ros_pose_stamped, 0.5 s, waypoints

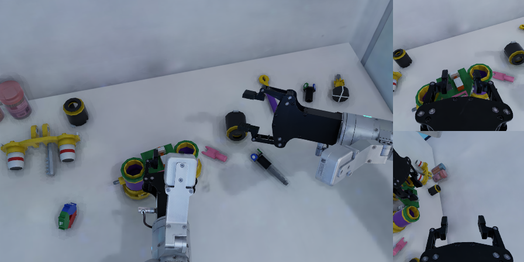R 550 -167 221, 50 86 -8, 47 -20 86, 49. L 551 -28 116, 96 -14 -24, -18 -97 -17, 39. Camera 205 -3 744, 53 -12 -84, -21 -98 0
right_pose: {position: {x: 0.5498, y: -0.1675, z: 0.2210}, orientation: {x: -0.370, y: -0.634, z: -0.679, w: 0.002}}
right_gripper: {position: 0.0490}
left_pose: {position: {x: 0.5506, y: -0.0282, z: 0.1159}, orientation: {x: -0.777, y: 0.124, z: -0.617, w: 0.009}}
left_gripper: {position: 0.0386}

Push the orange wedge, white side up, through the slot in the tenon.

right_pose: {position: {x: 0.5497, y: -0.1692, z: 0.2200}, orientation: {x: -0.372, y: -0.634, z: -0.678, w: 0.002}}
right_gripper: {position: 0.0502}
left_pose: {position: {x: 0.5597, y: -0.0234, z: 0.1217}, orientation: {x: -0.803, y: 0.268, z: -0.530, w: -0.037}}
left_gripper: {position: 0.0539}
